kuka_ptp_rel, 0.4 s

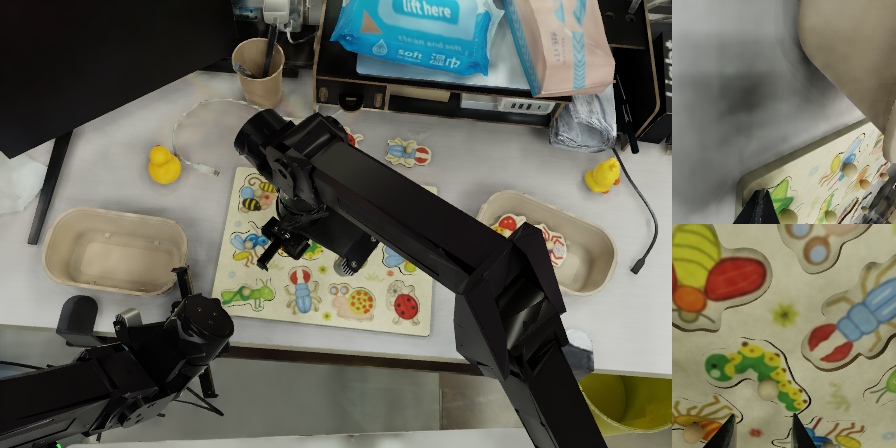R joints 46 133 116 -67 1 170, 334 43 45, 4 7 -100, -83 55 0, 24. L joints -46 75 19 3 -23 -136, 234 147 19, 63 -14 -76, 78 17 61, 0. Camera -3 -2 850, 40 -1 -91, 3 -100 2

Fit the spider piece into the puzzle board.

R: PTP_REL {A1 -2.84, A2 -8.57, A3 -11.07, A4 3.74, A5 1.04, A6 -10.42}
R: GRIP(24.6)
L: PTP_REL {A1 -0.36, A2 0.02, A3 0.01, A4 0.09, A5 -0.21, A6 -0.43}
